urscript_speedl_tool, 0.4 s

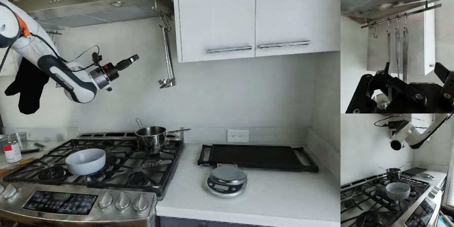R -150 -24 1060, 87 -42 26, 28 -2 -96, 89. Camera 545, -2 23 97, 100 8 0

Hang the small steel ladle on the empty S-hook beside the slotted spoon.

speedl(in_tool([-0.001, 0.001, 0.000, 0.00, 0.01, 0.01]), a=5)
rq_move(1)
